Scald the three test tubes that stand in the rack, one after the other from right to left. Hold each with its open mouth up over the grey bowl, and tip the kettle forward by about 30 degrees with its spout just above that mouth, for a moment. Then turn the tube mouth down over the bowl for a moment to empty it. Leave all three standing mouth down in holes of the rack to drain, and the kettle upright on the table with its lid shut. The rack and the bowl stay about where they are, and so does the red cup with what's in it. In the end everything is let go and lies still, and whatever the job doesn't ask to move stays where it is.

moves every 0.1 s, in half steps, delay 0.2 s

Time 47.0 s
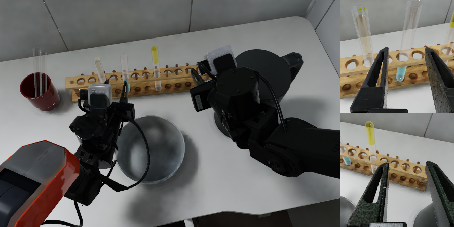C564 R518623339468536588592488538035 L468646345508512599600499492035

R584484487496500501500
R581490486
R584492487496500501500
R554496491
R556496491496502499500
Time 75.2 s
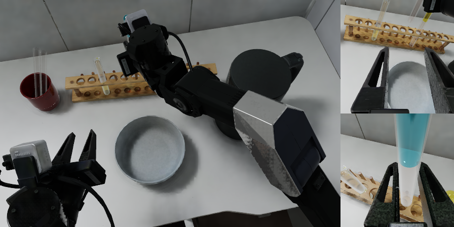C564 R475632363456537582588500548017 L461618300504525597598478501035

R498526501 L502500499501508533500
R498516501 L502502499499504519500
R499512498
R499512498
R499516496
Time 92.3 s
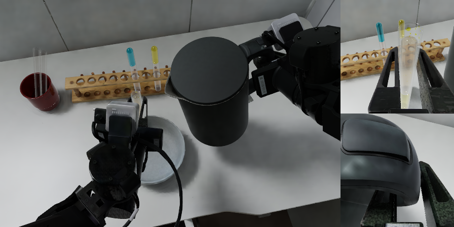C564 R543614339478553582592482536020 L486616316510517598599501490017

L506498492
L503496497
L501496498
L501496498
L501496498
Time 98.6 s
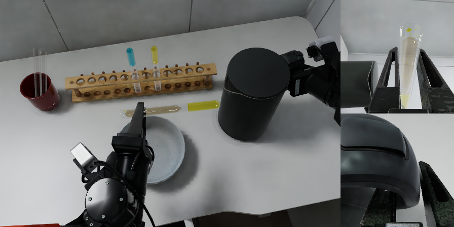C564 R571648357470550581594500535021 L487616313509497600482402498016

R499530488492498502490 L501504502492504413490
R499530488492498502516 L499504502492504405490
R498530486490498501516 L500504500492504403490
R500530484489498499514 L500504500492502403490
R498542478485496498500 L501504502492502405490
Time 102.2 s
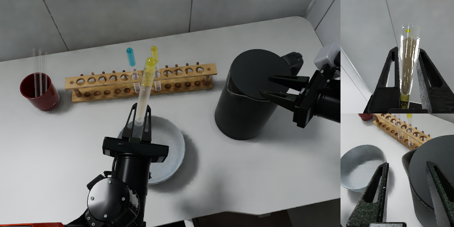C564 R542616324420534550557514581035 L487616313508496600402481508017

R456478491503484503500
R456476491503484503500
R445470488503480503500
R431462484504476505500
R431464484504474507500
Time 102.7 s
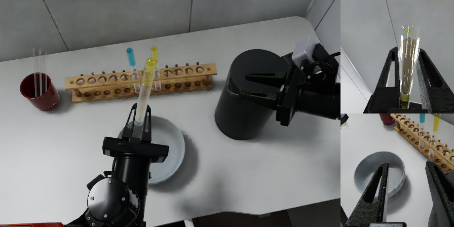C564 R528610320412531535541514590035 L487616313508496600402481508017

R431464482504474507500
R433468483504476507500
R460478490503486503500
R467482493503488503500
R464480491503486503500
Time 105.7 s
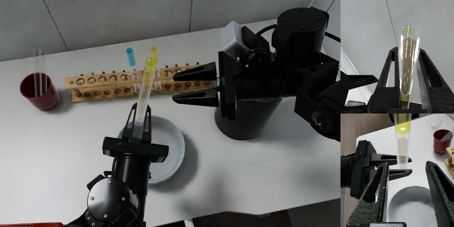C564 R499599311402521503506512599035 L487616313508496600402481508017

R460512497498498499500
R466510497
R473508499
R477508498
R479508500
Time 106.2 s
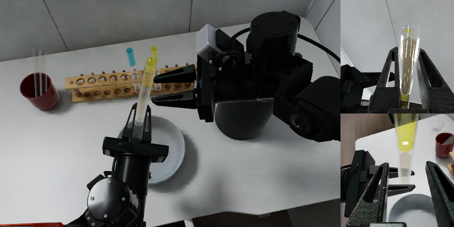C564 R491601311402522502505513599035 L487616313508496600402481508017

R482506501
R487506499
R488506501
R485504500
R485506500
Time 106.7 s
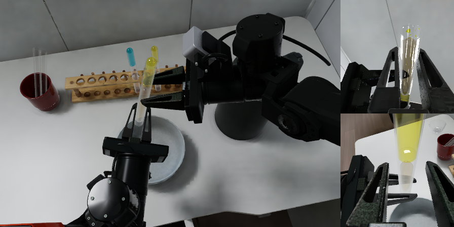C564 R487602311402522502505513599035 L487616313508496600402481508017

R492506500500498500473
R496504501500500500473
R498502501499500498484
R498502501499500498493
R499500502502500499493
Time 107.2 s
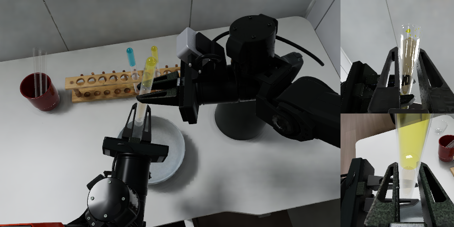C564 R485602310402522501505514599017 L487616313508497600402481508017

R499502502502500499493
hold
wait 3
L500500500500500500520
L500500500500500500520
L500500500500500500515
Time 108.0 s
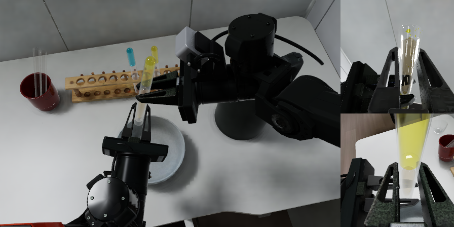C564 R485602311403522502505513599017 L487616313508496600402481507020

R501498498
R501496498
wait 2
L499502480499500502500
L496502457
L496502435496500507500
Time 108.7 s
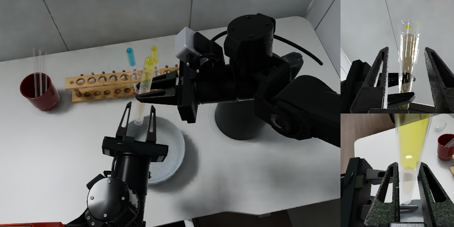C564 R485602311403523502505513599017 L487617312508497600402480507035

L496496424495500512500
L500494446496502507500
R501506502501504498490 L503494472494504516500
R499512504502508493490 L499496488491504527500
R498528509506516486490 L498492494490504530500
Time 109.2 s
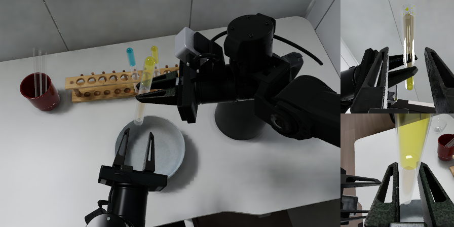C564 R485602311403523503506513599017 L486619300508503600405470509035

R497540513509520479490 L497486497490504530500
R498546517508522477490 L498488499490504532500
R500546523508526475490 L498488499490504532500
R503538534503530482490 L498490499490504530500
R507530542501532487490 L498488499490504530500
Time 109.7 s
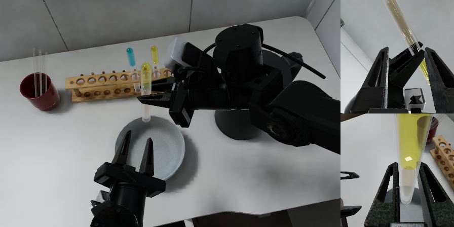C564 R486611316410538523526502597017 L486619299509517598419444517035

R514528552498536492490 L498488501492504525500
R515524556497538497490 L498490501496502516500
R517522560499540498490 L498494501498500507500
R518522557499538498490 L498496501
R518524557498538499490 L498496501
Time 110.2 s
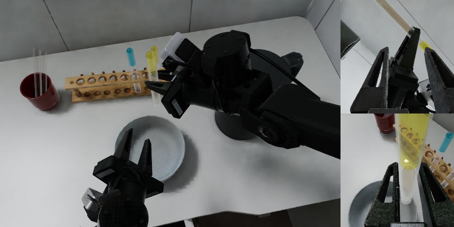C564 R490616329425543550555499583017 L486619299507525597431431523035

R517522560500540500490 L498496501
R517522560500540500490
R518524557500538500490
R520524557500538500490
R520524557498538501490
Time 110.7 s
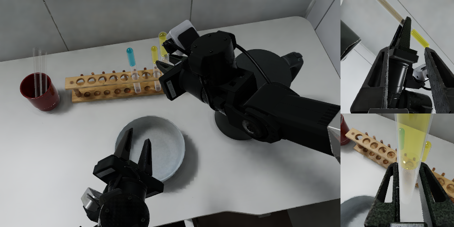C564 R495621343447544573580499560017 L486618299507525597432431523035

R520524557498538501490
R522524558500540500490
R523526560502540499490
R523526560502538499490
R513520538500522500490
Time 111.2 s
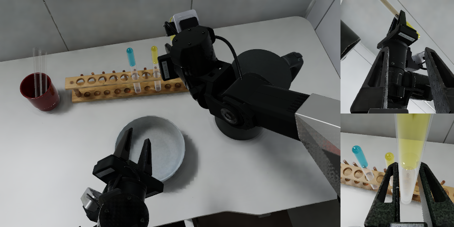C564 R501625357474542587596499529017 L486618299507525597431431523035

R511522532501520502490
R515522531502524501490
R510522528502520501490
R504530515500510500490
R502528508500506500490
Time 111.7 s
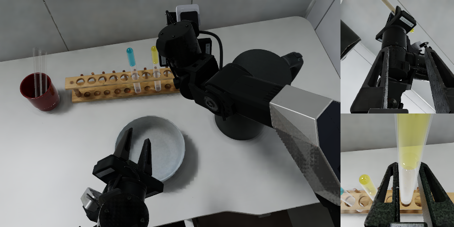C564 R504630365491541591599500510017 L486618299507525597431431523035

R504526505
R503524503500504500490
R503526503
R501524502
R500522500
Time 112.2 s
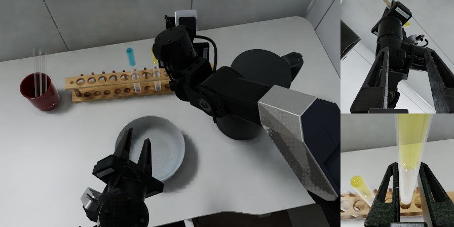C564 R504634366493541591600500508017 L486618299507525597431431523035

R501522498
R502516499
R502512499
R500506500
R500506500
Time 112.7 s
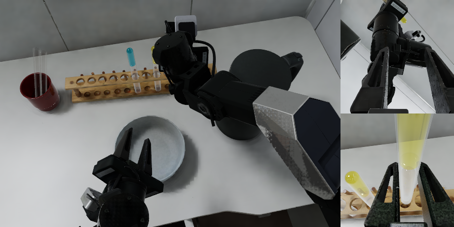C564 R504637366493541591600499507017 L486618299507525597431431523035

R502506501
R502506501
R502504499
hold
hold
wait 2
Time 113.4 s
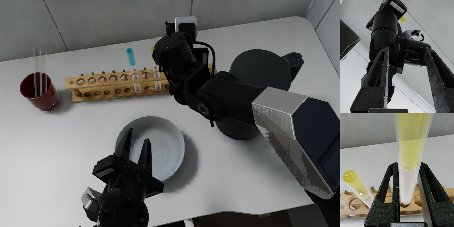C564 R505637366494541591600500507017 L486618299507525597431431523035

R498504501
R498510499
R499518498
R499524496
R497526497
R498522499
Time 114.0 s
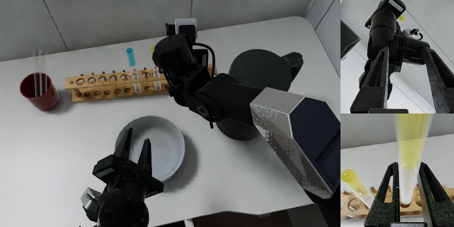C564 R505639366494541591600500506017 L486618299507525597431431523035

R499520498
R499514498
R499514498
R500516500
R500514500
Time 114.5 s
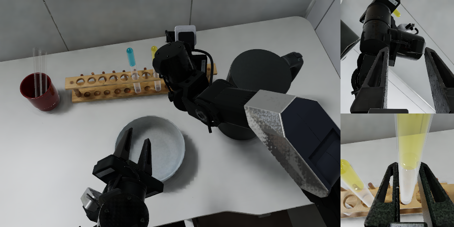C564 R505643366494541591600500506017 L486618299507525597431431523035

R499508498
hold
hold
hold
R498510501
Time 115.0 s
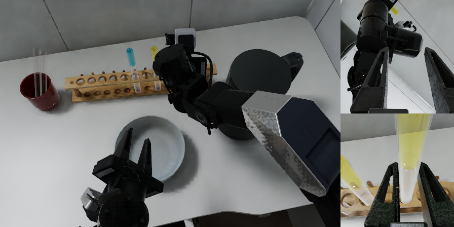C564 R505645366494541591600500506017 L486618299507525597431431523035

R500522500
R500540500
R501550498
R501548498
R500530500
R500522500
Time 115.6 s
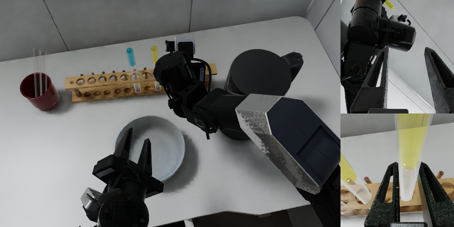C564 R505653366494541591600500506017 L486618299507525597431431523035

R500518500
R500520500
R500522500
R500520500
R500514500
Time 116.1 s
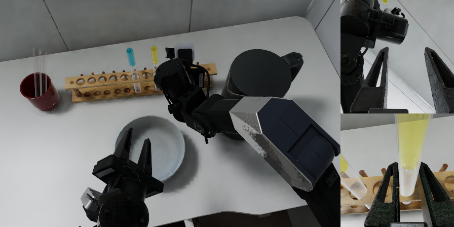C564 R504657366494541591600500506017 L486618299507525597431431523035

R500514500
R500514500
R500512500
R502508499
hold
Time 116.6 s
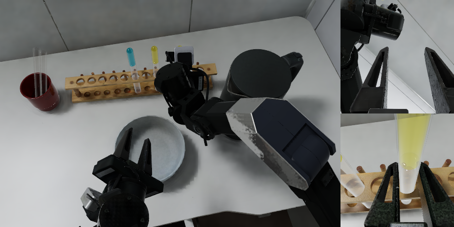C564 R504660366494541591600500506017 L486618299507525597431431523035

hold
hold
R500500500500502500520
R500500500500502500520
R500500500500500500515
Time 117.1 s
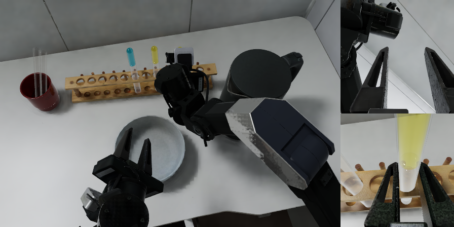C564 R505660366494541591600500506018 L486618299507525597431431523035

hold
hold
hold
hold
R499496490
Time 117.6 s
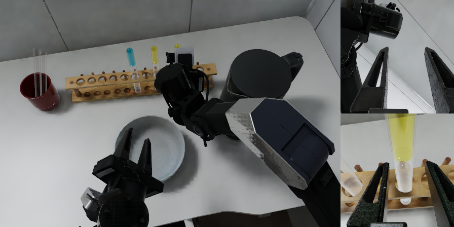C564 R505660366495541591600500506035 L486618299507525597431431523035

R500492479
R502480454
R502468441
R500468448
R500474456
R502482462
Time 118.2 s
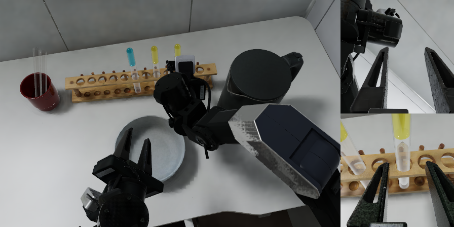C564 R505656357495541591600499506035 L486618299507525597431431523035

R501484466
R500484471
R502486477
R501488481
R500490484
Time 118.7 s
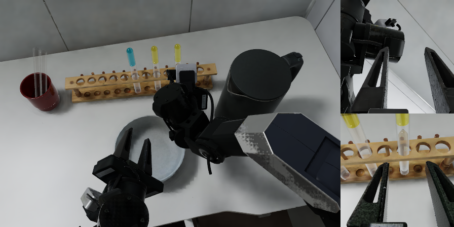C564 R506654350495541591600499506035 L486618299507525597431431523035

R500490484
R502490483
R502490485
R501494489
R500496494
